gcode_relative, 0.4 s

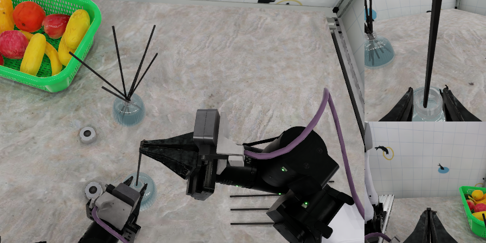R 171 -3 297, 17 98 7, 98 -17 5, 3. L 180 23 74, 85 -49 -21, -50 -87 -1, 29. Camera 4 -5 708, 45 -9 -89, -3 -100 9

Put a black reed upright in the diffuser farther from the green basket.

T1 G91 G1 X12.2 Y8.2 Z-18.5 A-1.5 B1.5 C-0.1 S0.5
T2 G91 G1 X0.0 Y0.0 Z0.0 A0.0 B0.0 C0.0 S24.0
